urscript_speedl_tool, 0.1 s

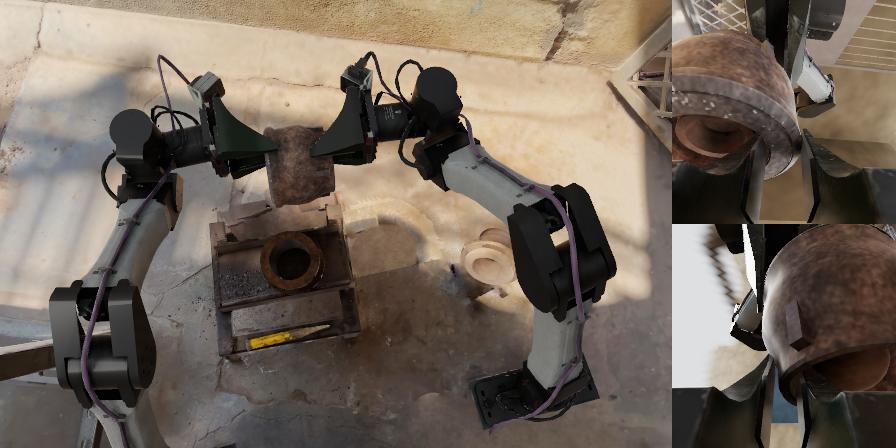R -27 735 328, -99 -1 -13, 1 100 -10, 16. L -98 730 328, 97 -1 22, -4 -99 12, 27. Camera 1328, 0 96 28, 100 0 0

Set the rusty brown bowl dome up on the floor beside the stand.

speedl(in_tool([-0.005, -0.029, -0.005, 0.04, -0.02, -0.09]), a=5) # right
rq_move(255) # right
speedl(in_tool([-0.001, -0.039, -0.013, 0.05, -0.06, -0.12]), a=5) # left
rq_move(255) # left
